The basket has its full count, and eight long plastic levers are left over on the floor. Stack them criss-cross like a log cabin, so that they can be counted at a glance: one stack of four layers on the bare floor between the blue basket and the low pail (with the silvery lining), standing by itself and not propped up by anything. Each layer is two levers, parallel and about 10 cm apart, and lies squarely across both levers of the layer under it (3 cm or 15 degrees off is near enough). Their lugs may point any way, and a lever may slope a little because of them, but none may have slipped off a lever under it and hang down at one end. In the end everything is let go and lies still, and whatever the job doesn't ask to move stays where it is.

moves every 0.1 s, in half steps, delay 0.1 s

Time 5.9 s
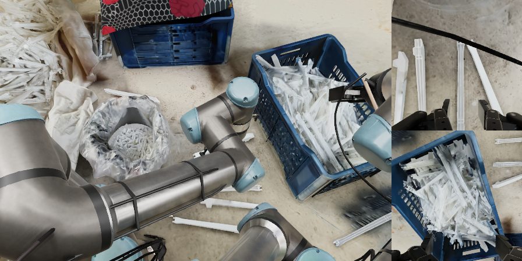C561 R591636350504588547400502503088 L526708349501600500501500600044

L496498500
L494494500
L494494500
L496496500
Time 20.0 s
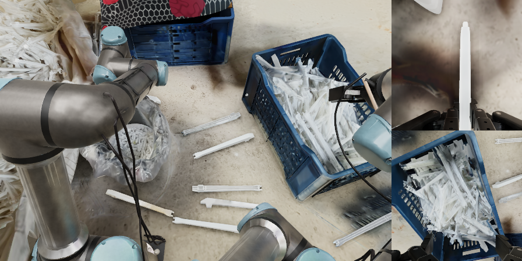C561 R591636350504588547400502503088 L433733419500600500522500598017

L658444502502510498490
L687462486502528498490
L704476471500544498490
L704484441500562498490
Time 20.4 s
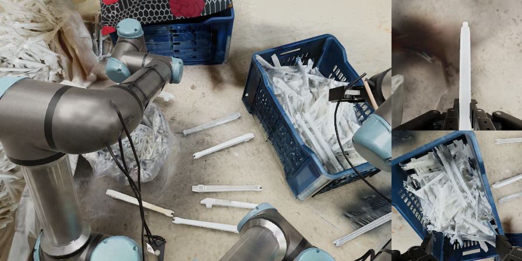C561 R591636350504588547400502503088 L450726419500600500526500597017

L700490415498576498490
L688488388498588498490
L675486367498596496490
L660484348498598496490
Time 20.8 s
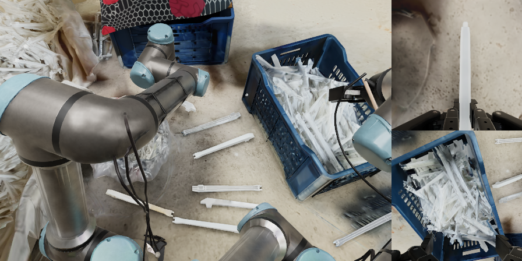C561 R591636350504588547400502503088 L474725410501600499553500585017

L649482333498598496490
L631486334498588498490
L617492337498578498490
L595504358500560498490
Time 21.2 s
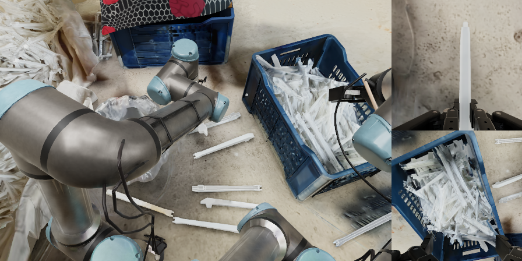C561 R591636350504588547400502503088 L493723391502600498582500558017

L578514377500546498490
L558526406500532498490
L543534429500520498490
L529538452500512500490
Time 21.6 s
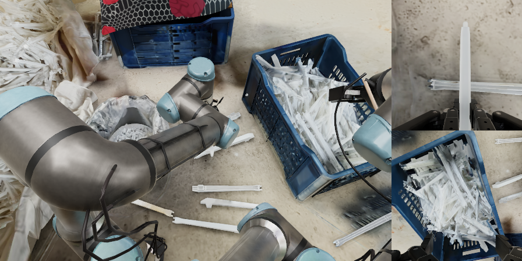C561 R591636350504588547400502503088 L503725376501600497592500539017

L518540469500506500490
L511532483
L505526490
L502516496
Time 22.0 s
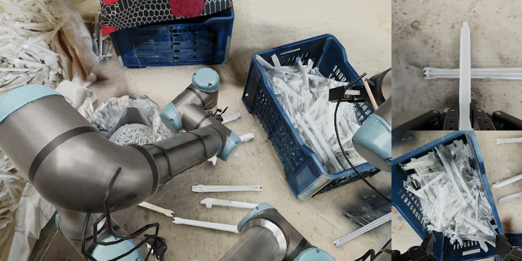C561 R591636350504588547400502503088 L506729371501600497594500535016

L500510498
L500506500
hold
hold
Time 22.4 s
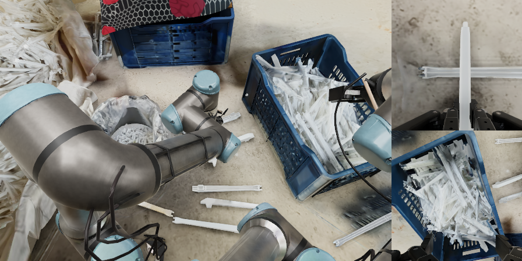C561 R591636350504588547400502503088 L506731371501600497594500535016

hold
hold
hold
hold
L500498500500500500527
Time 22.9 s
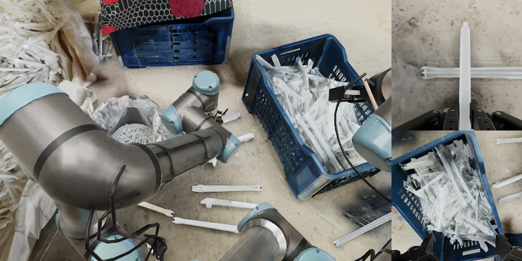C561 R591636350504588547400502503088 L506731371501600497594500535016

L500496500500500500527
L500482496500496498527
L503468492498494498527
L515444459494476496523
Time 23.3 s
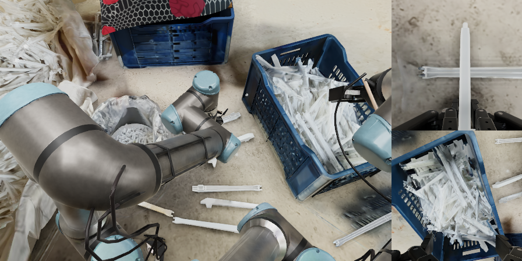C561 R591636350504588547400502503088 L506731371501600497593500536028

L529424426490462493508
L546426381485436489500
L556438341481414487500
L560466317477398480500
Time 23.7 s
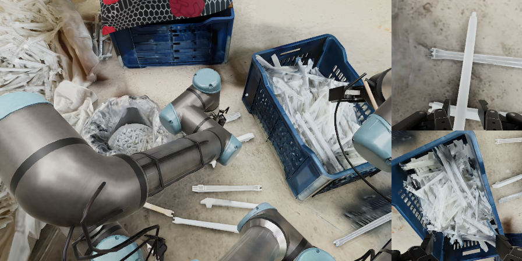C561 R591636350504588547400502503088 L509723363505600494587499549043

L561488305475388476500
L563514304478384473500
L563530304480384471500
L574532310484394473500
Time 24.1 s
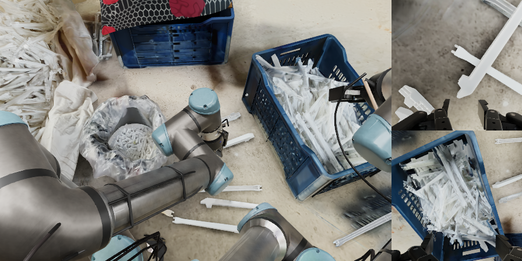C561 R591636350504588547400502503088 L516721341518598490557498582043

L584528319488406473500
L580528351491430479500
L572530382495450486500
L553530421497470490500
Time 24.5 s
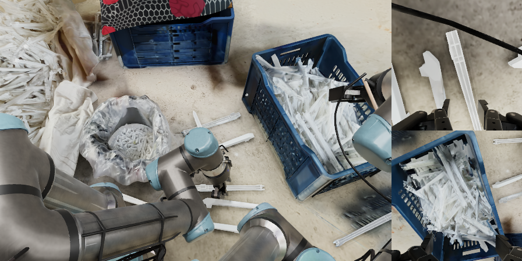C561 R591636350504588547400502503088 L526725320531595495520499598043

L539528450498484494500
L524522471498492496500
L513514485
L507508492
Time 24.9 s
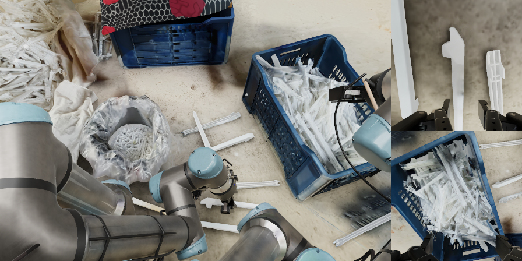C561 R591636350504588547400502503088 L531728313534594497511499599043

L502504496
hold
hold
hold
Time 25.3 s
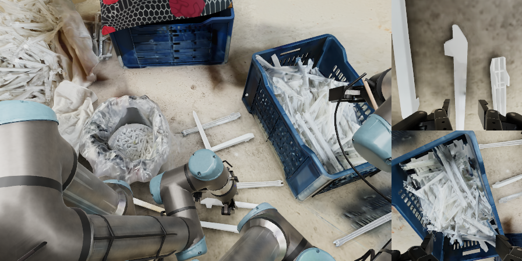C561 R591636350504588547400502503088 L532729312535594497510500599043

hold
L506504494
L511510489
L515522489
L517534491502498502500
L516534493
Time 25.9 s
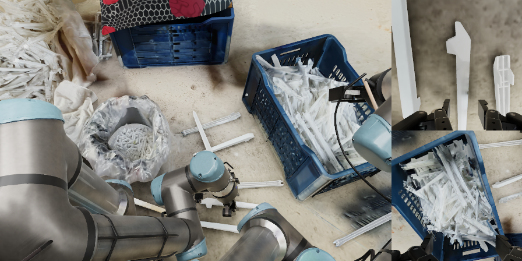C561 R591636350504588547400502503088 L533730311535594497510500599043

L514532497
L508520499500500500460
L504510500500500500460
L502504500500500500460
